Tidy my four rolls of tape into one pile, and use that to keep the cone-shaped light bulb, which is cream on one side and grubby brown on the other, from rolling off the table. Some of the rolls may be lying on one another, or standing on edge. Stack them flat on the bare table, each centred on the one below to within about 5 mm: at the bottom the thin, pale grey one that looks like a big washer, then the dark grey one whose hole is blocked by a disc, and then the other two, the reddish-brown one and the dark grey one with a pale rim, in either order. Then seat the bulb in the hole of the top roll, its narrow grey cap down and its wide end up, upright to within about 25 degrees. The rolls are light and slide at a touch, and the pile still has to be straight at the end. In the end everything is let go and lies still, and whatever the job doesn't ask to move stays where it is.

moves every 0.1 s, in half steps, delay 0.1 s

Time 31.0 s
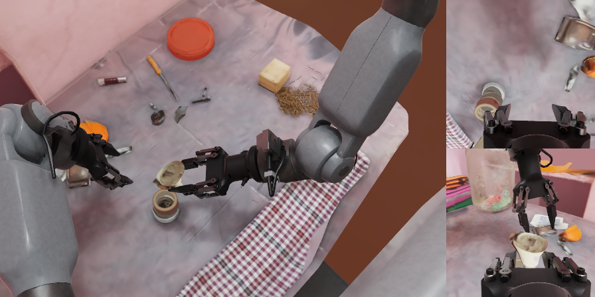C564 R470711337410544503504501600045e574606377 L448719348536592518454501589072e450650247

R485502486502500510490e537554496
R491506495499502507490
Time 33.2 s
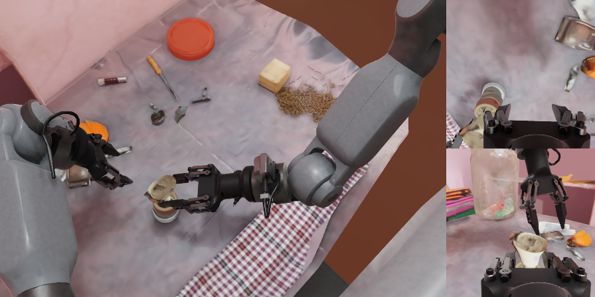C564 R466719333406535504504501600045e585628372 L448719348536592518454501589072e450650247

R496510496e515522490
R497510497e519526488
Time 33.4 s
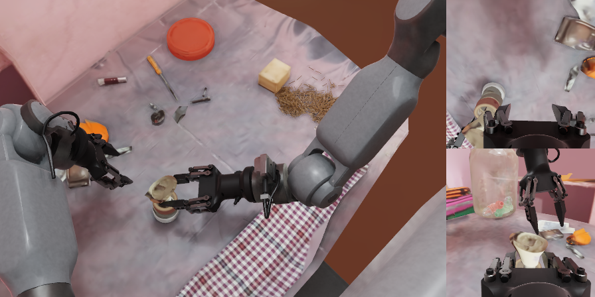C564 R465719332406534503503500600045e586629371 L448719348536592518454501589072e450650247

R503512503
R502512504
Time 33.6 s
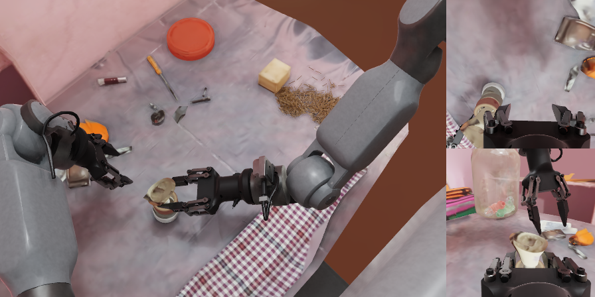C564 R465721332406534503504501600045e588631370 L448719348536592518454501589072e450650247

R500506500
Re505510494
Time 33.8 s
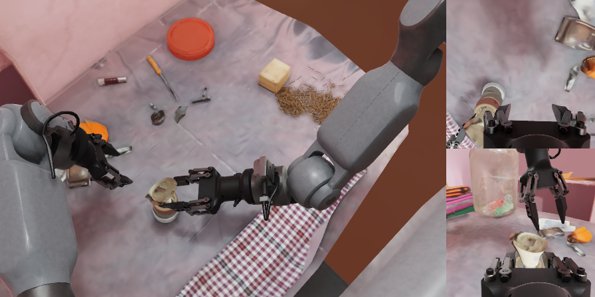C564 R466722333406535504504501600045e588631370 L448719348536592518454501589072e450650247

Re505508494
hold
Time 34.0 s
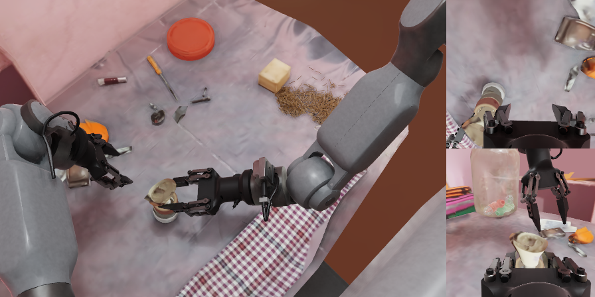C564 R465721332406534503504501600045e588632370 L448719348536592518454501589072e450650247

hold
hold
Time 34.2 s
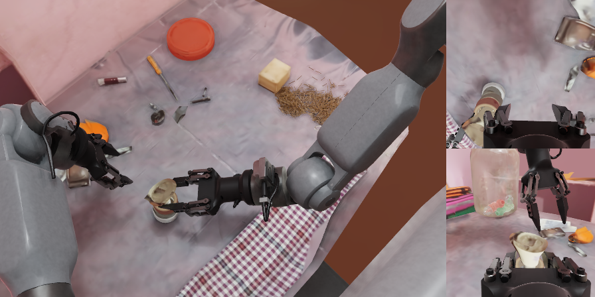C564 R465721332406534503504501600045e589632370 L448719348536592518454501589072e450650247

hold
R500502503499500501540
R499500501499500501540
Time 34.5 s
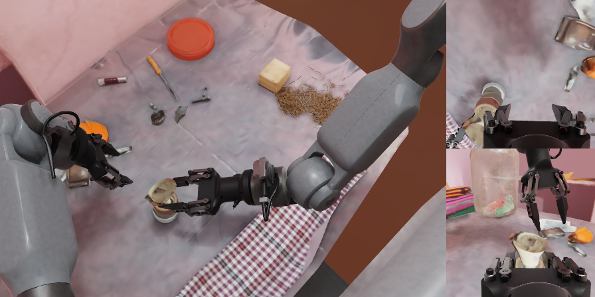C564 R465721332406534503504501600048e589632370 L448719348536592518454501589072e450650247

R524476501500502500538
R549448497500500500519
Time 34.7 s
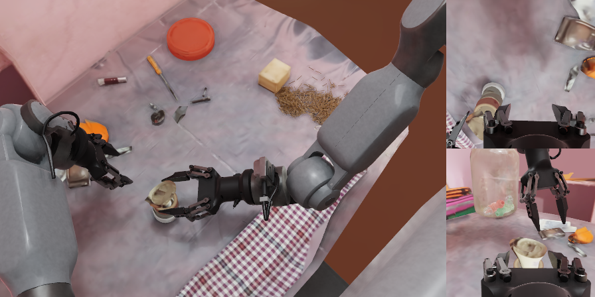C564 R467720332406534504504501600082e591631370 L448719348536592518454501589072e450650247

R568430498500500500505e591456511
R575424504e602450505
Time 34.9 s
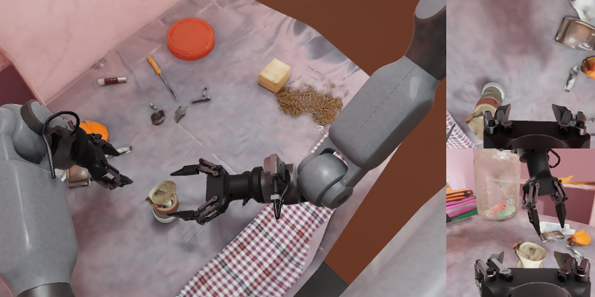C564 R473713331406534503503500600086e598627371 L448719348536592518454501589072e450650247

R548450507
R519482506
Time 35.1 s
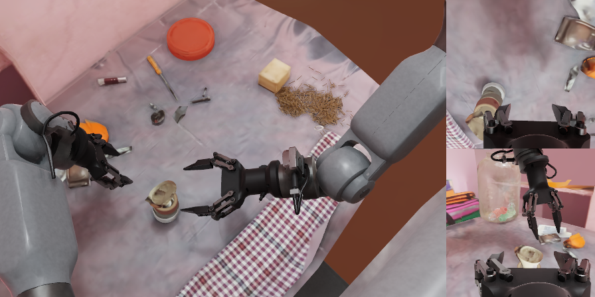C564 R478708331406534503504501600086e604624372 L448719348536592518454501589072e450650247

hold
hold
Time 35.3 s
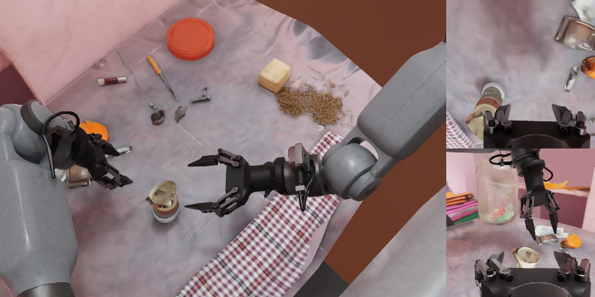C564 R479707332406534504504501600086e606623372 L448719348536592518454501589072e450650247

hold
hold
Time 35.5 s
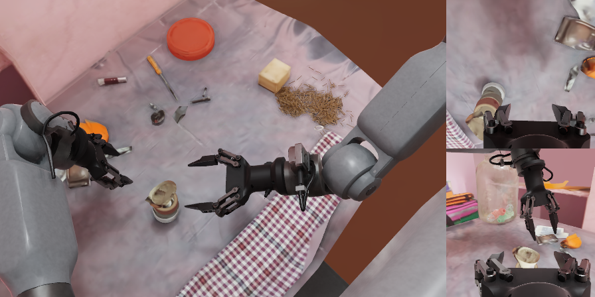C564 R479707332406534504504501600086e606623372 L448719348536592518454501589072e450650247

hold
hold
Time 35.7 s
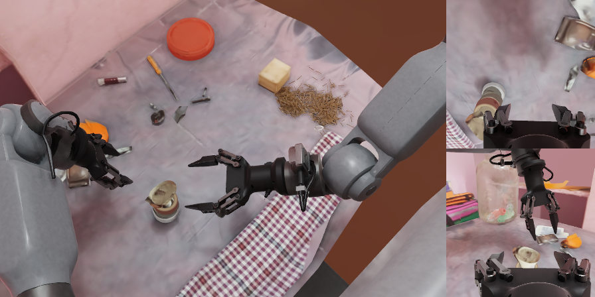C564 R479707332406534504504501600086e606623372 L448719348536592518454501589072e450650247

hold
hold
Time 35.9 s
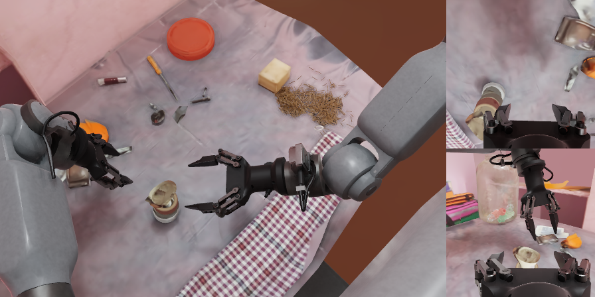C564 R479707332406534504504501600086e606623372 L448719348536592518454501589072e450650247

hold
hold
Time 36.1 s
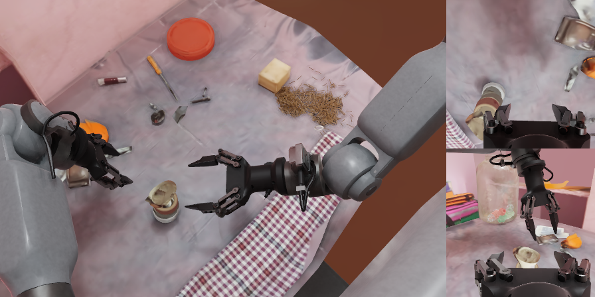C564 R479707332406534504504501600086e606623372 L448719348536592518454501589072e450650247

hold
hold
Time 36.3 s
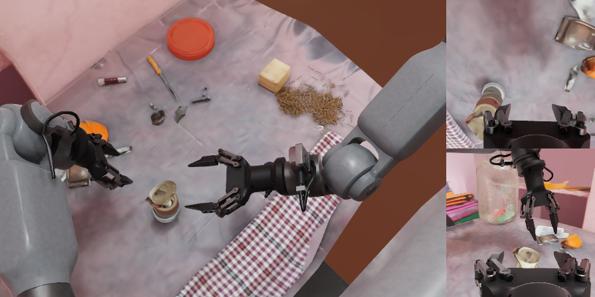C564 R479707332406534504504501600086e606623372 L448719348536592518454501589072e450650247

hold
hold
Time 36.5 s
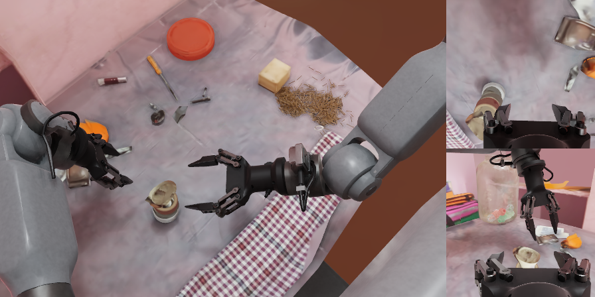C564 R479707332406534504504501600086e606623372 L448719348536592518454501589072e450650247

done
